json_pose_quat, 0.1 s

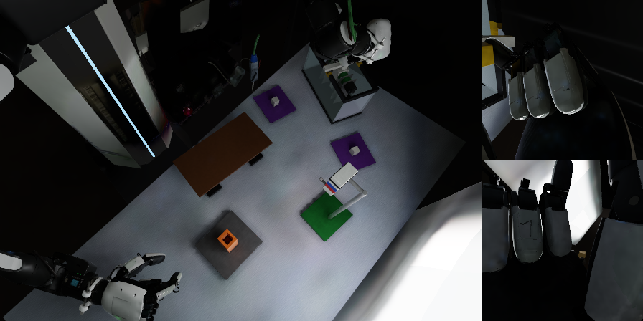R 410 -165 87, -8 99 -12, -98 -10 -18, 44, tips 39 102 69, 40 34 75, 23 74 8, 39 72 -5, 53 72 -17. L 300 544 174, -6 0 -100, 33 94 -2, 16, tips 31 -94 70, 31 -51 72, 19 -74 9, 32 -73 -5, 47 -73 -20. Camera 541 -50 857, -27 23 -93, 65 76 0
{"right": {"position": [0.410, -0.165, 0.087], "rotation": [0.492, -0.595, 0.456, 0.442], "gripper": 0.044, "thumb": [0.039, 0.102, 0.069], "index": [0.040, 0.034, 0.075], "middle": [0.023, 0.074, 0.008], "ring": [0.039, 0.072, -0.005], "little": [0.053, 0.072, -0.017]}, "left": {"position": [0.300, 0.544, 0.174], "rotation": [0.028, -0.170, -0.985, 0.004], "gripper": 0.016, "thumb": [0.031, -0.094, 0.070], "index": [0.031, -0.051, 0.072], "middle": [0.019, -0.074, 0.009], "ring": [0.032, -0.073, -0.005], "little": [0.047, -0.073, -0.020]}}

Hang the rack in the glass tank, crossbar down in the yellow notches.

{"right": {"rotation": [0.492, -0.596, 0.455, 0.442], "gripper": 0.050, "thumb": [0.039, 0.101, 0.069]}, "left": {"position": [0.297, 0.547, 0.175], "rotation": [0.032, -0.163, -0.986, 0.000], "gripper": 0.000}}
